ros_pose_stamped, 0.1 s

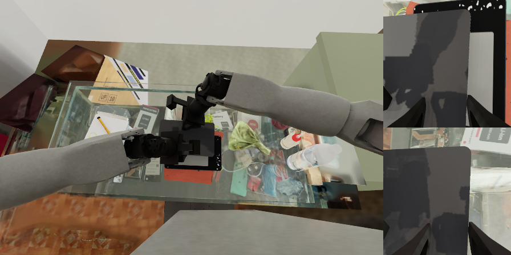R 426 83 48, -20 47 -86, 97 -1 -23, 41. L 328 85 54, 18 -48 -86, -98 1 -22, 44. Base. Head 0 69. Camera 161 59 702, 36 0 -93, -1 -100 0
right_pose: {position: {x: 0.4263, y: 0.0826, z: 0.0476}, orientation: {x: -0.705, y: -0.658, z: -0.088, w: 0.248}}
right_gripper: {position: 0.0408}
left_pose: {position: {x: 0.3284, y: 0.0854, z: 0.0539}, orientation: {x: 0.659, y: -0.703, z: 0.247, w: 0.100}}
left_gripper: {position: 0.0442}
base: {forward: 0.0000, left: 0.0000, turn_left: 0.000}
head: {pan: 0.000, tilt: 1.209}

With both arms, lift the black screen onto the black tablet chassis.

right_pose: {position: {x: 0.4197, y: 0.0774, z: 0.0485}, orientation: {x: -0.705, y: -0.657, z: -0.085, w: 0.252}}
right_gripper: {position: 0.0403}
left_pose: {position: {x: 0.3289, y: 0.0785, z: 0.0557}, orientation: {x: 0.657, y: -0.705, z: 0.252, w: 0.093}}
left_gripper: {position: 0.0437}
head: {pan: 0.000, tilt: 1.210}
